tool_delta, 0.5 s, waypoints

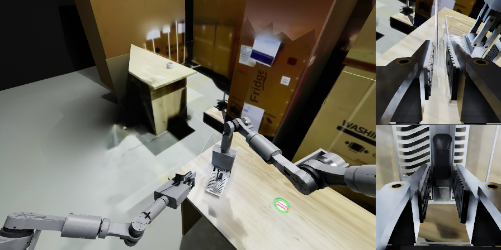R 159 761 511, 0 100 -1, 90 -1 -43, 20. L 18 683 472, 50 37 78, 87 -23 -44, 12. Base. Camera 838, 0 64 77, 100 0 0

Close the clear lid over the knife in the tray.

R495494510501500499480 L500500500500500500502 B500500500
